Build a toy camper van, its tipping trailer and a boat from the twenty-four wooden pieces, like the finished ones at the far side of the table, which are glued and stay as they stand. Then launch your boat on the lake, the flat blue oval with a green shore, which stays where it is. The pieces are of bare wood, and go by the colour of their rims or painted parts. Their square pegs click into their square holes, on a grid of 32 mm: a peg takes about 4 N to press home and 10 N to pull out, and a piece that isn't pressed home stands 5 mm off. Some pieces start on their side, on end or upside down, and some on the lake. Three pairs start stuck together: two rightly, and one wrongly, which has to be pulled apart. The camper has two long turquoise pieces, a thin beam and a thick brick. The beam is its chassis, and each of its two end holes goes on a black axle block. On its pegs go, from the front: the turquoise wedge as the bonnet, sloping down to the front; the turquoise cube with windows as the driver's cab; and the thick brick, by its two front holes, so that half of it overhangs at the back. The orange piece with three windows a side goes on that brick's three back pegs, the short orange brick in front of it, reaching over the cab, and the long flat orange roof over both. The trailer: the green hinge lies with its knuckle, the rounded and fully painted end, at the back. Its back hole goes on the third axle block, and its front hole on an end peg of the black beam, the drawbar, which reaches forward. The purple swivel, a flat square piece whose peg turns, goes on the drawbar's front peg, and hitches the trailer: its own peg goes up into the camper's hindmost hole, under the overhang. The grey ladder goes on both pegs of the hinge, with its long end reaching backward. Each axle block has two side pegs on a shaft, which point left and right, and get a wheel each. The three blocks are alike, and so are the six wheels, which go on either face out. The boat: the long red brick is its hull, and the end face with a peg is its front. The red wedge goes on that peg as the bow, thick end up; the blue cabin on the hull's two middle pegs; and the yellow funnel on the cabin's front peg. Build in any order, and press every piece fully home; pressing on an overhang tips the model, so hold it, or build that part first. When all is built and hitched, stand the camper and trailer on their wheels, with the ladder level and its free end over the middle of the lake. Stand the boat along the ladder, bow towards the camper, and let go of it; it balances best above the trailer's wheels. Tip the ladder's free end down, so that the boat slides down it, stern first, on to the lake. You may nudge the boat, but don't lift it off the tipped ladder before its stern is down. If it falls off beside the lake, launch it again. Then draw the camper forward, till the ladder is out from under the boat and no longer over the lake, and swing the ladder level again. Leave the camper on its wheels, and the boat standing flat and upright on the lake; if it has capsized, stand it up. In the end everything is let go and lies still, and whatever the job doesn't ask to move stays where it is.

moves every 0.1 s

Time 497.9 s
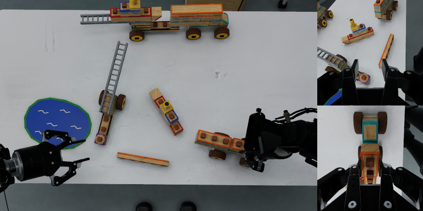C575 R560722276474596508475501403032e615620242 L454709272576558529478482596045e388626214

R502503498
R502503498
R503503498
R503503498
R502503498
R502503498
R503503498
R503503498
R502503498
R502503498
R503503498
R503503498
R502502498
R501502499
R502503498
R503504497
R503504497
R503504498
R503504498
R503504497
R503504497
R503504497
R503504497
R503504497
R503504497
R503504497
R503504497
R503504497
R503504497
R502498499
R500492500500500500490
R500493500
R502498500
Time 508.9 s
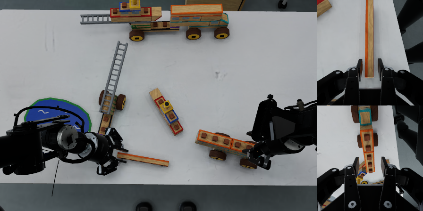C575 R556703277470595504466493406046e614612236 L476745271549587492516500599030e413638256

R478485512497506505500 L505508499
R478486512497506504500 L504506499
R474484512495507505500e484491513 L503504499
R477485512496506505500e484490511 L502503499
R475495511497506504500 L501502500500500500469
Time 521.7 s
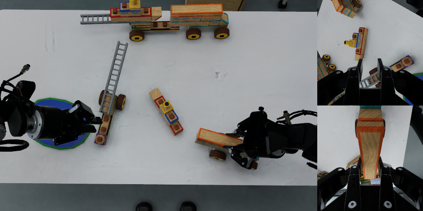C575 R548718279452587514474501404032e613618242 L462702287565575513559440554029e393626230

R507510495498500497490
R506508495498500497490
R505506495
R505506495
R506506495
R506506495
R505506495
R505506495
R505506495
R506506495
R506506495
R505506495
R505506495
R506506495
R506506495498501498516 L508502504496493501500
R505506495498501498516 L516504508493485502500
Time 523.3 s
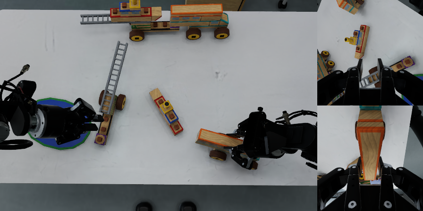C575 R549720278454588513473500404038e613618243 L464702289563576516554443561029e394625232

R505506496498500498513 L521505506492484502500
L520506505491485503500
L520506505491485503500e516490521
L521505506492485502500e518489522
R506487498 L520505507492485503500
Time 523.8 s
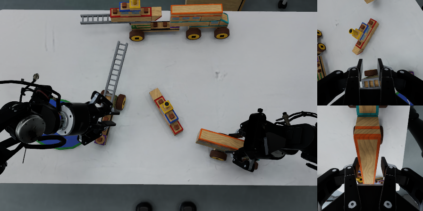C575 R550720277455589511474499403046e613617242 L474705293554582521533456584029e400623240

R512475497 L520505507491485503500
R515468498 L519505505493487502500
R516467498 L516504506494489502500
R515469499 L513504504494490502500
R509482501 L515504507494487502500
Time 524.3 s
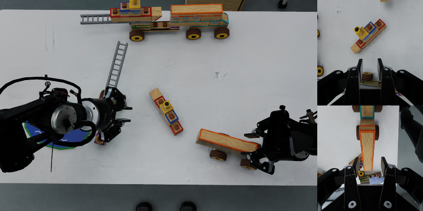C575 R557706276455589511474499403046e619613230 L482707296545587522513469594029e409623250

R503494501 L518505508492485502500e526496519
R501500499 L520506507492485502500e530495521
L519506509492484504500
L520506508492484503500
L521505508492485502500
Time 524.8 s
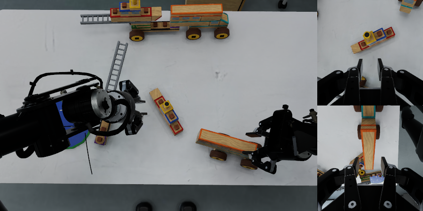C575 R558705276455589512474499404046e620613229 L491710300534592521484484597029e423622259

L519508507491484503500e536497514
L520507508492484503500e543489512
L519506510493485504500
L518507509493486503500
Re497494501 L511505506496491502500
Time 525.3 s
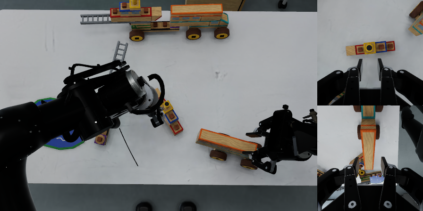C575 R558706275455589512474499404046e620613229 L501713303526595515458497591029e441620264

Re496494501 L507507505498495502500e524495501
L505510504498496502500e522497500
L505509503499497502500
L504507502499497501500
L503507502499497500500
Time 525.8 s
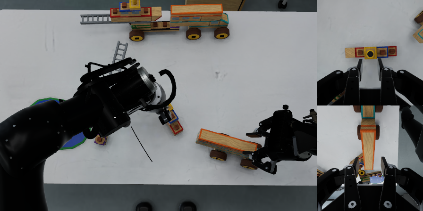C575 R558705275455589512474499404046e619612229 L504717305523596514452498588029e450620264

L503508501498497500500e516498499
L503508501498497500500e519497498
L502505504500499502500
L502503502
Re497495501 L501502500
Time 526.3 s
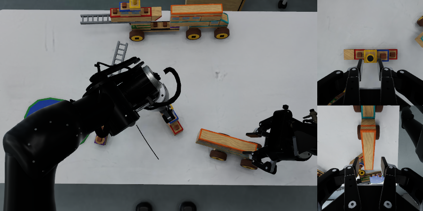C575 R558705275455589512474499404046e619612229 L506719306522597514449499586029e456620264

Re497495501 L499502499
L499502499
L499501499
hold
hold
L502511501
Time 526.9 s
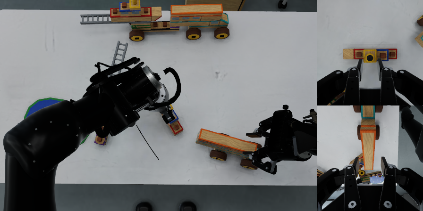C575 R558706275455589512474499404046e618611229 L506720306522597513449500586029e456621264

L504521502
L504520501499499500500
L503515501
L503510501
L502508500
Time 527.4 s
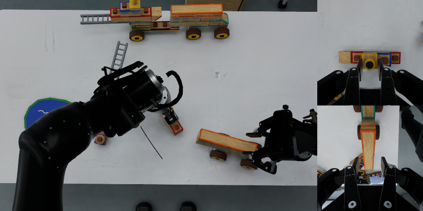C575 R558705275455589512474499404046e618611229 L507728306522597513448500585029e458627265

L501503500500501500470
L501501500500501500470
L501500500500500500482
L500500500500500500482
L500500500500500500482
L500485500500501500490
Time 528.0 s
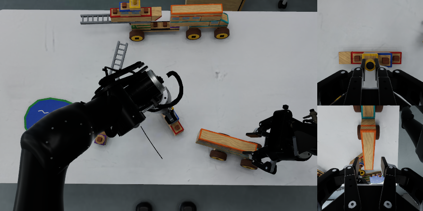C575 R558705275455589512474499404046e618611229 L507728306521597512449501586018e458627265

L499470499500502500490
L494471496502509499490
L489481491501516499490e492475493
L485491487500518500490e493481494
L485494489501518500490
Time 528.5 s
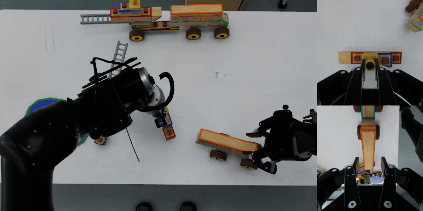C575 R558705275455589512474499404046e618611229 L503719301524597507471500596018e455617263

L486497487500518500490
L486497487500518500490
L487498487500518500490
L486499488500518500490
L486500487500518499490e483499500
